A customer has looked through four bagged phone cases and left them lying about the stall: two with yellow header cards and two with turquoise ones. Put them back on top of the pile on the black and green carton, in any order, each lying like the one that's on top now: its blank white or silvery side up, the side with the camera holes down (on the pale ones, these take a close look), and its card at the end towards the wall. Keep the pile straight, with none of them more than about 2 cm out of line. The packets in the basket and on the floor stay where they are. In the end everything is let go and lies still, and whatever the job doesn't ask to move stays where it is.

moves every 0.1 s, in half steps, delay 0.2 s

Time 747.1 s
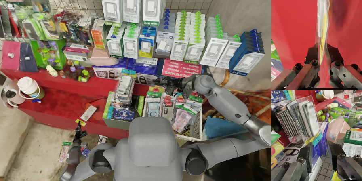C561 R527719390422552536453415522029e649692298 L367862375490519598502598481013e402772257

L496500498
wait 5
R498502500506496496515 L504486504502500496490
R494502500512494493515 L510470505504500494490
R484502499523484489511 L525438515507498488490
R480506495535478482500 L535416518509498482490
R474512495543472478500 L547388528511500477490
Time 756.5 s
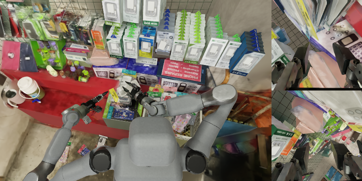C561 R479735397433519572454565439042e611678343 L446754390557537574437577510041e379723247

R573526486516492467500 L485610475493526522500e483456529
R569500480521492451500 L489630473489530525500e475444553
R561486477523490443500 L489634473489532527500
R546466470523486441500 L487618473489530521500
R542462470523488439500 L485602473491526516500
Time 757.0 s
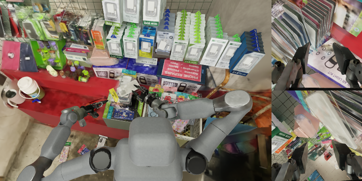C561 R494741392433528569478582446045e621672331 L443777383563551558427564523041e376717252

R533456470521490447500 L485570481493516512500
R525460471520490453500 L489546485494510506500
R517470479514492467500 L498520492
R511476487509496480500 L498512496
R508490496503498490500e483470473 L500504498
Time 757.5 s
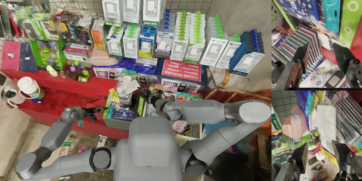C561 R502734384444546568524588460045e620651312 L441795379566561544425557533041e373713263

R502494500e485480485 L500504496
L502502496
L502502496
hold
hold
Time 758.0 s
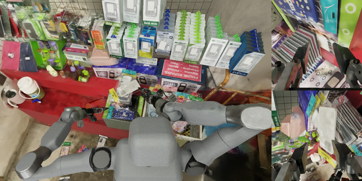C561 R504733383446548569531587462045e617645307 L440796379566562544425557533041e373712264

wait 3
R498510502504502504500
R496522502508502508500
R496560500515500511500
R494582504521500517500e452552627
R494608502517502517500e432580654
R490614505517502515500
R483592515511502511500
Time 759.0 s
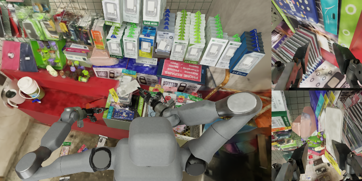C561 R502738386442528576518596479045e611653324 L440796378566562544425557533041e373712264

R481572523502502508500e436564577
R474530531e432510540
R470516534
R472502534
R476498531e462488508
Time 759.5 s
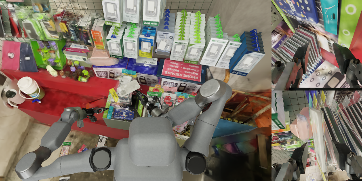C561 R497753392441517579510599486045e596669347 L440796378566562544425557533041e373712264

R483498521e466486504
R487496513
R494500506
hold
hold
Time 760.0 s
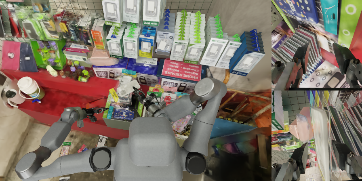C561 R493753397441516579510599487045e590667348 L440796378566562544425557533041e373712264

hold
hold
R500500498502500500460
R500500500502500500460
R500500500500500500464
R500500500500500500484
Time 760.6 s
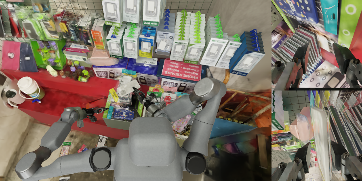C561 R493753398441516579510599487036e590667348 L440796378566562544425557533041e373712264

R502504500500500500487
R502504500500500500487
R502504500500500498487
R502500500
R502496500
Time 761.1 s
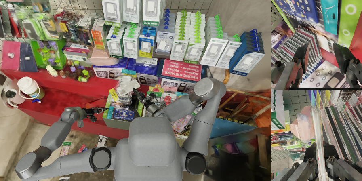C561 R492753398441515579510599488013e590667348 L440796378566562544425557533041e373712264

R500486498498500500490
R498478498498500502490
R492462496497502512490
R486452493495504520490
R473438487488504535490e520502493
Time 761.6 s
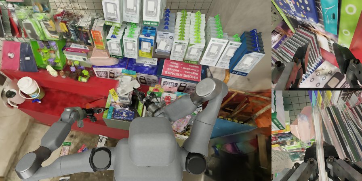C561 R492751397441517579509599486012e591665347 L440796378566562544425557533041e373712264

R467434482482506545490e524514499
R467430478479506551490
R467434474473504557490
R475436475469502560490
R483440477467502560490
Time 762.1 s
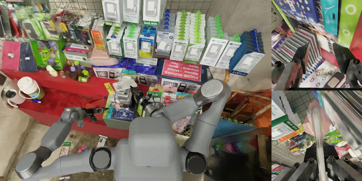C561 R487738394441510580475592470012e598669346 L440796378566562544425557533041e373712264

R491448478465500556490
R495454478463500556490
R499460484461498554490
R501466484459496552490
R508470492456498548490
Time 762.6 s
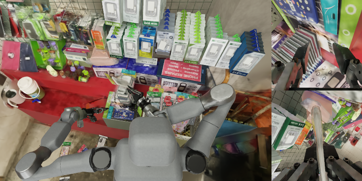C561 R484727388438507578437554445012e610681345 L440796378566562544425557533041e373712264

R508474494454498546490
R508480500454498546490
R510486501452496545490
R510494507450498541490
R511496517450500539490
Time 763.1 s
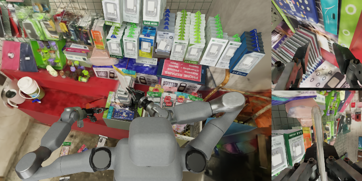C561 R484724385431512571428497430012e623691338 L440796378566562544425557533041e373712264

R507502522448498537490
R507508526448500535490
R506516532446500533490
R502524532444500531490
R500530542443502527490
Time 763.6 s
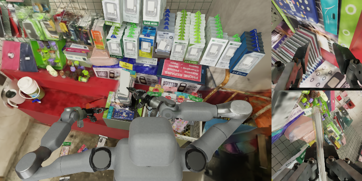C561 R485727386424520561439447442012e632699332 L440796378566562544425557533041e373712264

R496534542443500523490
R492538546445500521490
R490538547449502519490
R490540541461502514490
R490538533470500510490
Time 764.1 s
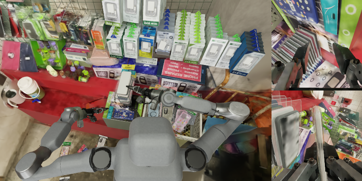C561 R483736393416530546457412480012e633707331 L440796378566562544425557533041e373712264

R491536522482500505490
R493528516492500500490
R494524508e491490511
R496522506e492486508
R498516504
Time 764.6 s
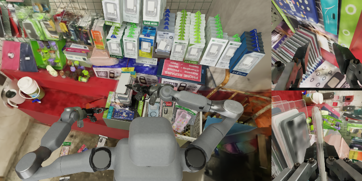C561 R480746399414534538464407502012e629712336 L440796378566562544425557533041e373712264

R498510504
R500502504
R500500504
hold
hold
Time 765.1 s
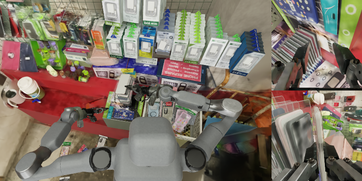C561 R479749399414534538464407503012e628710337 L440796378566562544425557533041e373712264

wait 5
R500500500500500500518 L502506508498500504460
R500500500500500500518 L507512516496500506460
R502504500494502498516 L516524533493500510470
R506508500490502495506 L518534545489500515490
R510510499483504489500 L520538547489500517500
R514510499477504485500e492468506 L518538545491500516500
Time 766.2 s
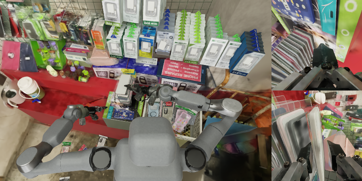C561 R480750400415537537463407505029e628710337 L443800383562567541422554530000e372711272

R520502495486502491500 L518536535493500510500
R528498493494500494500 L517534525496500506500
R547490482 L513534515
R557472477 L515530511
R583444478500502500500 L510522507
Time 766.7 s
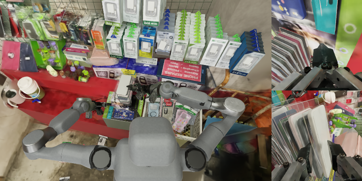C561 R485751398419548534455412518029e630705335 L448808392556574537417549527000e373707290

R601426475500504498500 L506516506
R611410482 L500508496
R611406484500504498500 L493504488
R610406488500506496500 L489502475
R604406491502506496500 L488500467
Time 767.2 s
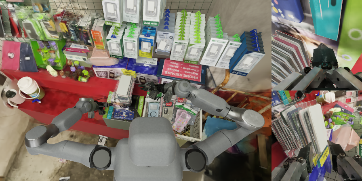C561 R504739392420550534454413520029e642702318 L450811393555575537417548527000e374707295

R580428494 L490498462
R556448499 L490500460
R528476499 L492502468
R510490501 L495504476
L499494488
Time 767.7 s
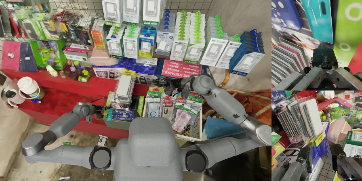C561 R526720390423552536452415522029e649700301 L447811385555575538416548527000e372708285

L500484494
L499468490500496494500
L497458484499490488500
L492464452497480474500
L486472427496472464500
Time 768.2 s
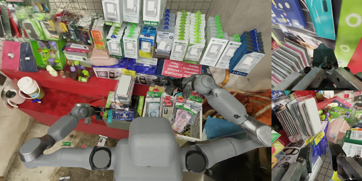C561 R527719390423552536453415521029e649700300 L446808381556574538417551524000e373710277

L479486405494464456500
L483490397494462452500
L481492399494462452500
L481492403494464454500
L484496429494474468500
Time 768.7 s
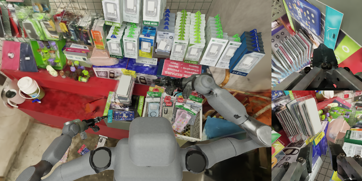C561 R527719390423552536453415521029e649700300 L442801362566553553437578502000e378713246

L489500450495482480500e520474465
L497498480499492490500e504478494
L499504490
hold
hold
